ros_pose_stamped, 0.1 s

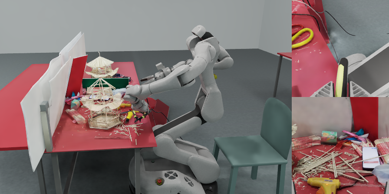R 356 -274 185, 93 -3 -36, -3 -100 2, 119. L 367 76 81, -32 -67 -67, -91 42 0, 19. Camera 539 1788 822, -10 -93 -34, -99 10 0
right_pose: {position: {x: 0.3558, y: -0.2740, z: 0.1849}, orientation: {x: 0.825, y: -0.006, z: 0.564, w: 0.015}}
right_gripper: {position: 0.1190}
left_pose: {position: {x: 0.3666, y: 0.0757, z: 0.0806}, orientation: {x: 0.492, y: -0.769, z: 0.217, w: 0.344}}
left_gripper: {position: 0.0192}

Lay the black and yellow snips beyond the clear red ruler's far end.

left_pose: {position: {x: 0.3750, y: 0.1450, z: 0.0845}, orientation: {x: 0.564, y: -0.719, z: 0.249, w: 0.322}}
left_gripper: {position: 0.0000}
